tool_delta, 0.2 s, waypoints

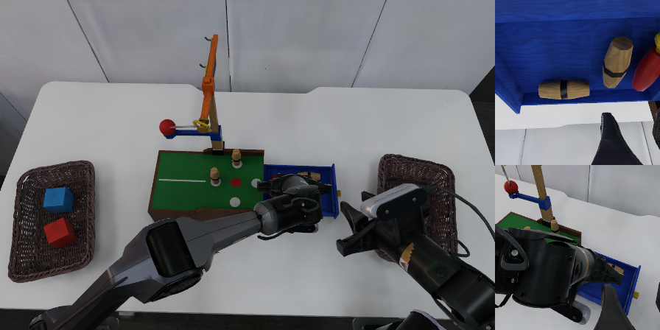R 195 566 233, -35 53 77, 91 1 41, 37. L 109 763 370, 2 80 59, -100 -1 4, 33. Camera 884, 1 88 48, 100 -1 0

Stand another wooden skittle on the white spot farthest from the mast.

R500500500500500500501 L522498521501500499499
